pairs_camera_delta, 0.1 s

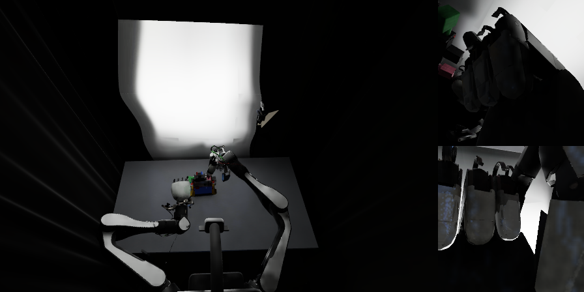R -56 154 1115, -70 65 30, -4 39 -92, 0, tips 32 86 70, 32 61 75, 25 75 10, 40 75 -2, 55 74 -17. L -176 243 1081, 48 3 87, -21 -96 15, 90, tips 27 -134 72, 31 -16 78, 16 -73 11, 30 -72 -4, 44 -72 -18. Camera 1192, 3 -62 -79

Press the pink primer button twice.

R: position x=+0 y=+3 z=+4 rotation rx=+0.6 ry=-0.5 rz=+0.4 middle middle_x=+0 middle_y=+0 middle_z=+0 | L: position x=+0 y=+0 z=+0 rotation rx=-0.1 ry=+0.1 rz=+0.0 grip=+5 index index_x=+0 index_y=-1 index_z=+0 ring ring_x=+0 ring_y=+0 ring_z=+0
